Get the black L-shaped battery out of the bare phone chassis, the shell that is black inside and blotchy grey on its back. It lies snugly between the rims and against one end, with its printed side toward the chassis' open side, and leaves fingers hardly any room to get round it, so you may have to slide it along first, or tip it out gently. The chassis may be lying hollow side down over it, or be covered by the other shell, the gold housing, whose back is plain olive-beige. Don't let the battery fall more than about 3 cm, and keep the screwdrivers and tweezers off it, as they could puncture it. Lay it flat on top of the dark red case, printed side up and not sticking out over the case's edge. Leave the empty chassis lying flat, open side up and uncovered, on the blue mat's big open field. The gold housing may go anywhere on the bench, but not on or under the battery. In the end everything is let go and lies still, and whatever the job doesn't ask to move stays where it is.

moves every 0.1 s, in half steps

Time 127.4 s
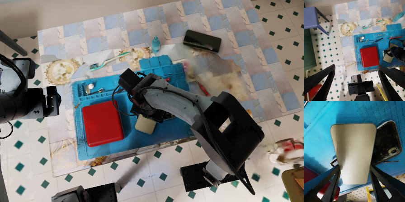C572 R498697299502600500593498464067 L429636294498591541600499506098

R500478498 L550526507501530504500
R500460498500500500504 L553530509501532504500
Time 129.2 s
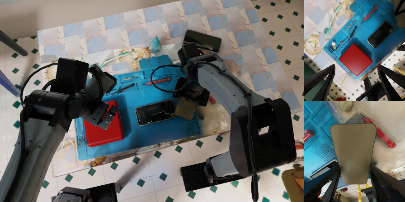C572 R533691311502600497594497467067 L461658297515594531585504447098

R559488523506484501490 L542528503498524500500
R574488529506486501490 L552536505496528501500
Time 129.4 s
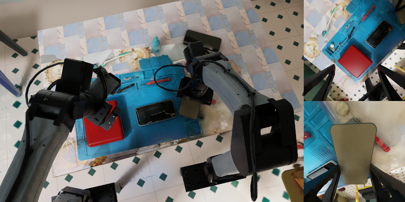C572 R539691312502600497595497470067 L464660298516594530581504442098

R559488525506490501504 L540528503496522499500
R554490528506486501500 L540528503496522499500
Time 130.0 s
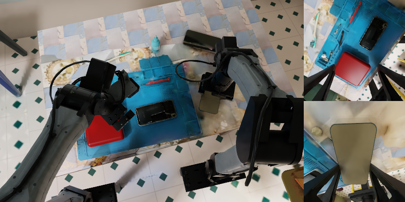C572 R555691316501600497596498473067 L473668299519595525570504429098

R560490539506486499500 L545528500496524499500
R575492544506486499500 L555536502494530499500
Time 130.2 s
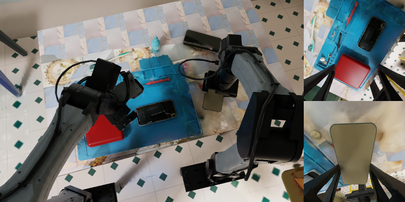C572 R558691318501600497597498476067 L475669299520595524567505426098

R561492533504490499500 L541528499494522497500
R557496533504488499490 L542528501494524497500
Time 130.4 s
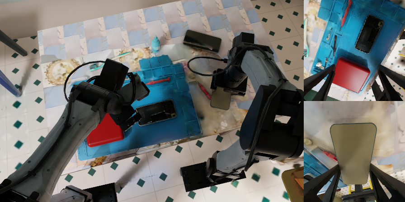C572 R566692320501600497597498476067 L479673300521596520561503421098

R562498538504486499490 L550528503496528497500
R564500538504488499504 L557532502496530499500
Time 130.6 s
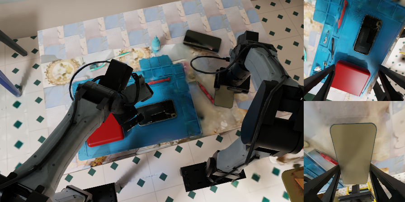C572 R570692322501600497598499478067 L482676300521596517556503417098

R558510531504492499500 L562534505496534499500
R536516525504490499500 L561526509496532497500
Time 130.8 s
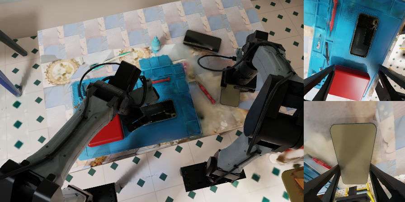C572 R575694323500600497598499478067 L486680299521597514549502413098

R526520523504492499490 L559522513499530496500
R516510523506492499490 L543510508499522494500
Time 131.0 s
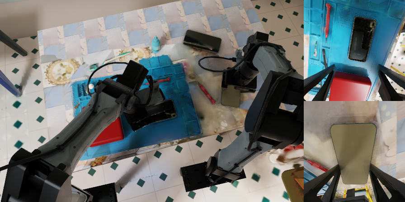C572 R576696324500600496598499481067 L490682300522597512543501410098

R512506522507496497504 L538508505499518496500
R509502520507498497500 L536504504499518496500
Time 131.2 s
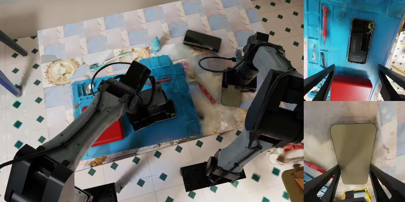C572 R576697324500600497598499482067 L492683300522597511540501408098

R507504516506498499500 L538508505499518496500
R506506511504498499490 L532508502497516495500
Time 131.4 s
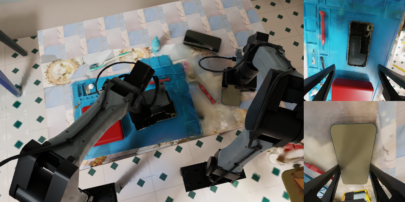C572 R577697325501600498598499482067 L494685301522597510536501407098

R505506509 L528506501497514495500
R503510507502500500504 L528502503497512495500
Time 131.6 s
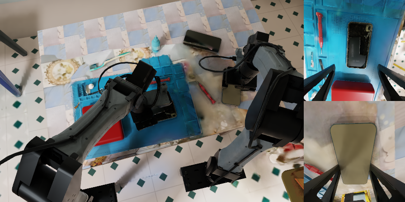C572 R577698326501600499598499483067 L495686301522597509534501406098

R502510502 L528502503497512495500
R502512502 L528504501496512497500
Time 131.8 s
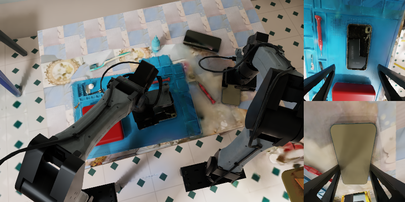C572 R577698326501600499598499483067 L496686301523597508532501405098

R502508502500500500490 L522504500496510497500
R502506502 L518500499496508497500
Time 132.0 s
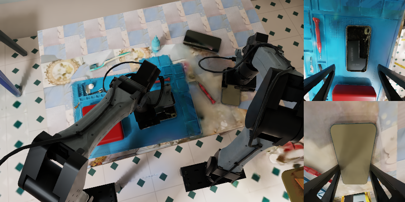C572 R577699326501600499598499483067 L497687301523597508530501405098

R502504502500500500504 L513496498497506495500
L513494498497504495500
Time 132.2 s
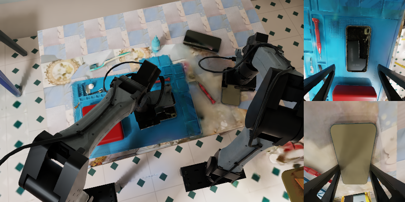C572 R577699326501600499598499483067 L497687302523597508529501404098

L513496498497504495500
R500502500500500500490 L511496498497504495500
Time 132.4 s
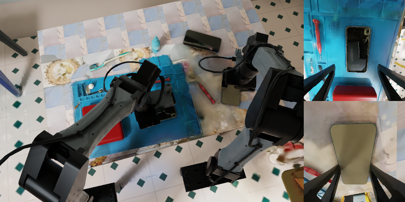C572 R577699326501600499598499483067 L498687302523597508529501404098

L509496497
R500502500500500500504 L505498495
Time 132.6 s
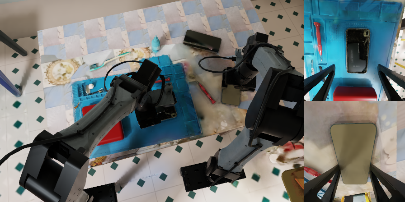C572 R577699326501600500598499483067 L499686302525597507528500404098

L503500494
L501502496
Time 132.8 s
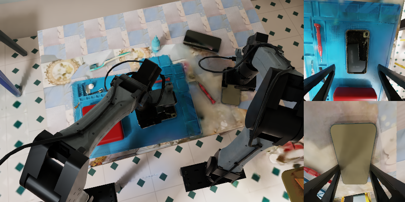C572 R577699326501600500598499483067 L499686302525596507528500404098

R500502498500500500490
hold
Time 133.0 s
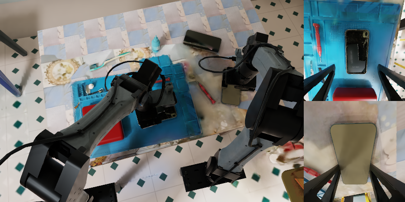C572 R577699326501600500598499483067 L499686302525597507528499404098

R500502498500500500504
hold
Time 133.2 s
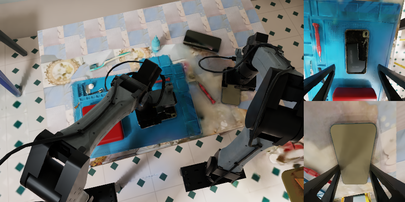C572 R577699327501600500598499483067 L499686302525597506527499404098

hold
R499502496498500500490
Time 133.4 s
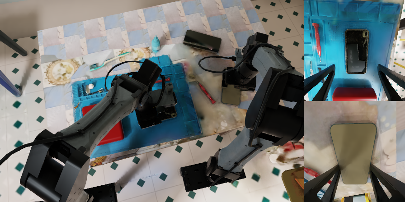C572 R577699327501600500598499483067 L499686302525597506527499404098

hold
R499500496498500500504
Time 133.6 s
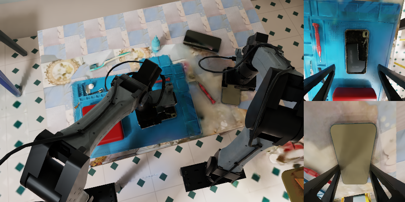C572 R577699327501600500598499483067 L499686302525597506527499404098

hold
hold
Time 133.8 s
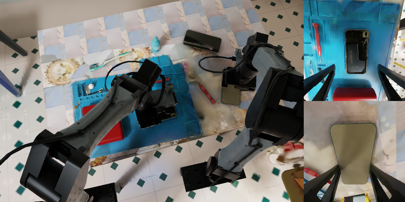C572 R577699327501600500598499483067 L499686302525597506527499404098

R498500498498500502490
hold
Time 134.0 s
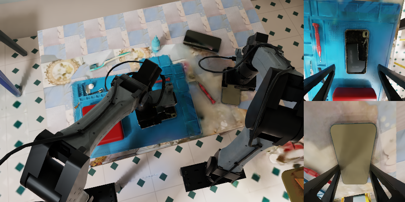C572 R577699327501600500598499483067 L499686302525597506527499404098

R498500498498500500504
hold
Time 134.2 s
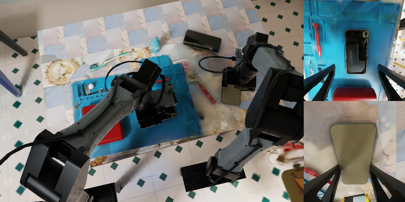C572 R577699327501600500598499483067 L499686302525597506527499404098

hold
R501500496498500500490
R501500496500500500520 L510520502500500500492
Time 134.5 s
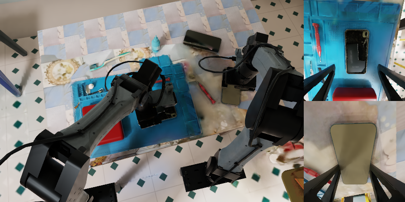C572 R577699327501600500598499483069 L499686302525597506527499404097

R498500498498500500520 L522540502500502500492
R500494500500500500514 L524552500500504502495
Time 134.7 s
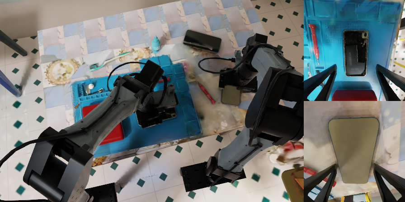C572 R577700325501600498598499483085 L501689301525597505526498403091

R503486507 L520552502
R504460511 L509544504
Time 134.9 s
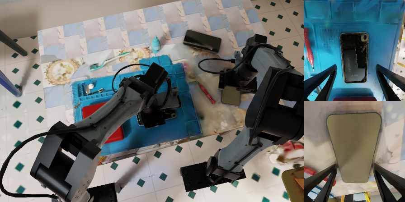C572 R577700324501600497598499483085 L503692301525597504524498403091

R503440515506500499500 L502540502
R505438519509500497500 L496532499
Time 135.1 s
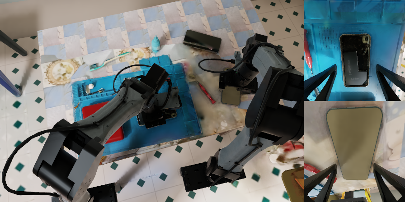C572 R576698324500600494598499483085 L504694302525597505524499403091

R506430523513500496500 L494526497
R505428519513500496500 L492522497
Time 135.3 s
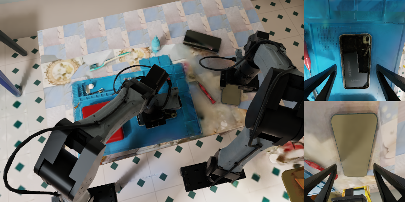C572 R577696324500600494598499483085 L504695302526597506524499403091

R505426517513500496500 L492520497
R506430521513500496500 L491522494
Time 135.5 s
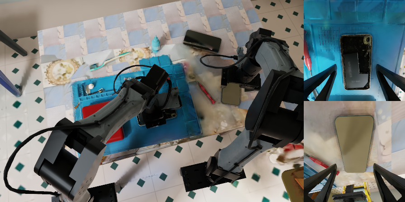C572 R577692324500600494598499483085 L504695303526596506524500403091

R507438519513500496500 L491522492
R505444517513500496500 L489520492
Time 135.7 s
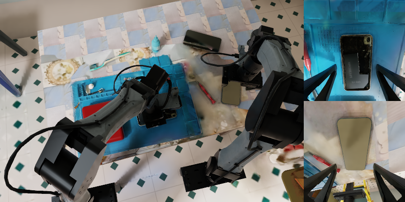C572 R577690324500600493598499483085 L504696303526596506524500403091

R505446517513500496500 L489520492
R505444519515500497500 L489520492
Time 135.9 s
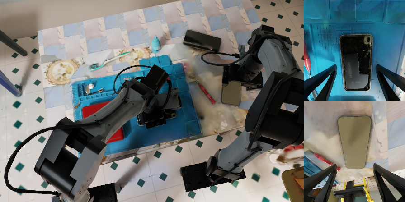C572 R576689324499600493598499483085 L504696302526596506524500403091

R506444521515500497500 L491520492
R506448521515500497500 L491516494
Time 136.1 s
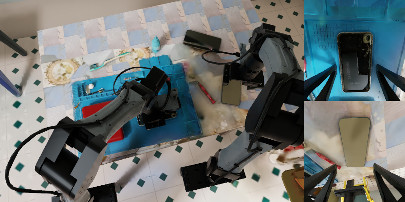C572 R577687324499600493598499483085 L504698302525597505524499403091

R505454519515500497500 L494510499
R505460519515500497500 L496504499
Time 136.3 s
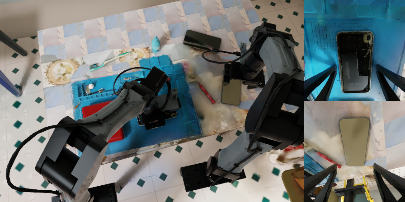C572 R577687324499600493598499483085 L504698302525597505525499403091

R505462519515500497500 L496504499
R506464521517500497500 L496502499
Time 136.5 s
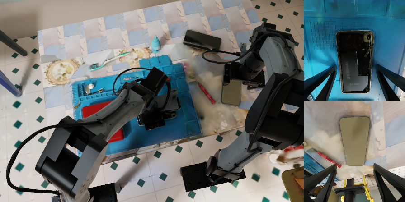C572 R576686324499600492598499483085 L503698301525597505525499403091

R506464523517500495500
R506468521515500497500
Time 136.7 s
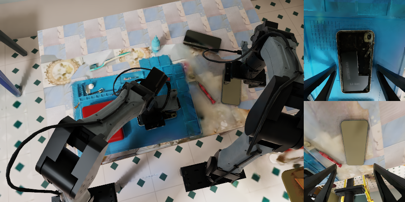C572 R577684325500600496598499483085 L503698302524597505525499403091

R505480517511500498500
R503494509
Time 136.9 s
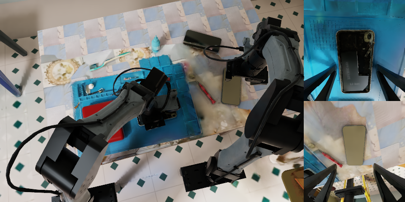C572 R577682326501600499598499483085 L503698301524597505525499403091

hold
R502504502
R502504502
hold
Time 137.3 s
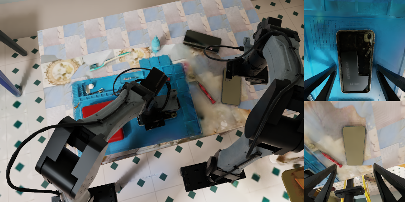C572 R577682326501600499598498483085 L503698301524597505525499403091

hold
hold
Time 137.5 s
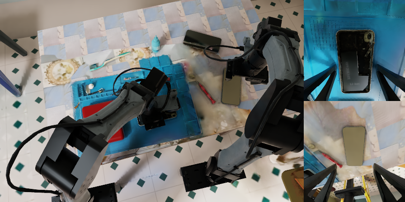C572 R578682327502600500598498483085 L503698301524597505525499403091

hold
R498504498
R498504498
R498504498
R498504498
R498504498
R498504498
R498502498
R498502498
R498502498
R498502498
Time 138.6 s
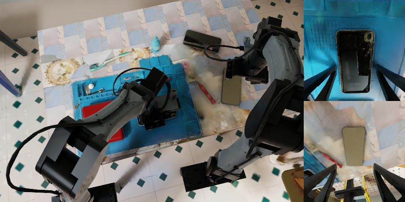C572 R578682327502600500598498483085 L503698301524597505525499403091

R498502498 L500500500500500500472
R498502498 L500500500500500500472
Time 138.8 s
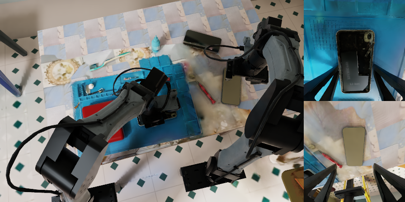C572 R578682327502600500598498483085 L503698301524597505525499403074

L500500500500500500486
L500500500500500500493
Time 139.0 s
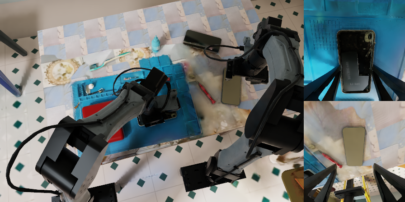C572 R578682327502600500598498483085 L503698302524597505525499403070

L500500500500500500493
L500500500500500500493
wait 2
L502484500496500511490
L504468501494500523490
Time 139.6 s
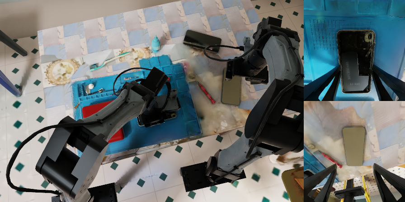C572 R578682327502600500598498483085 L503698301522597504525499403070

L507458505491500537504
L508458503490500545500
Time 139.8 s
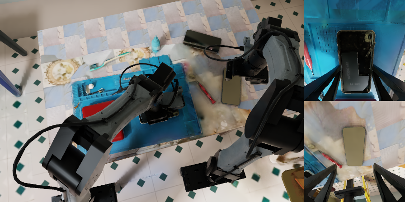C572 R578682327502600500598498483085 L505695303517598504525500403070

L499466496487498552500
L486474487482496558490
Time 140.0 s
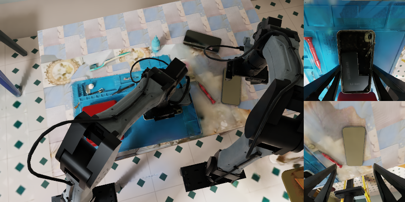C572 R578682327502600500598498483085 L509691305505600503524501403070

L477478484482496554490
L473478483485496550504
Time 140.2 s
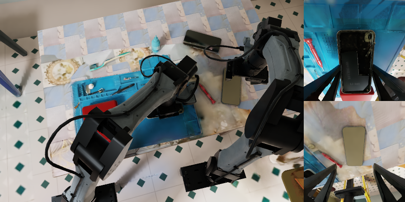C572 R578682327502600500598498483085 L509690305494600499524501403070

L469482480487496538500
L473486483491498527500
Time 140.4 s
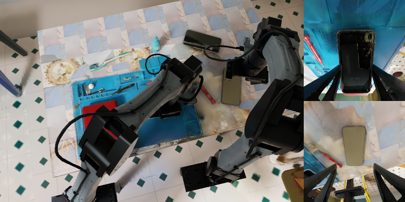C572 R578682326501600500598498483085 L509689304487599497525500403070

L475494483494498513490
L482500489497500504504
